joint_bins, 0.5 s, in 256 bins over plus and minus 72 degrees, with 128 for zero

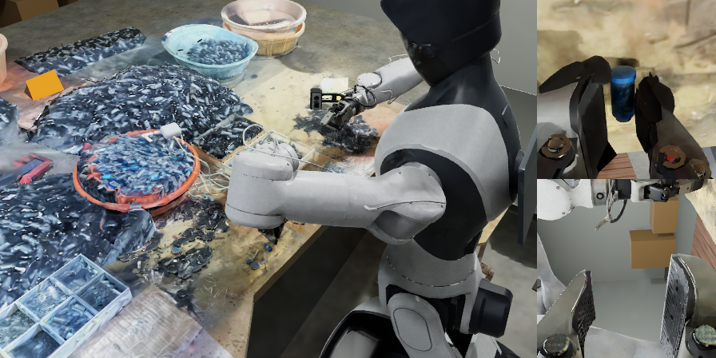R joints 33 -18 -53 -106 83 -27 49, 365 -142 152, 14 99 -9, -1 -8 -100, 35. L joints -34 -44 43 -120 -39 42 -45, 319 198 10, 0 0 -100, -23 -97 0, 11. Camera -132 896 928, 42 -63 -65, -83 -56 1

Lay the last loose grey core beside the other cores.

128 128 128 128 128 128 128 77 128 128 128 129 128 128 127 56
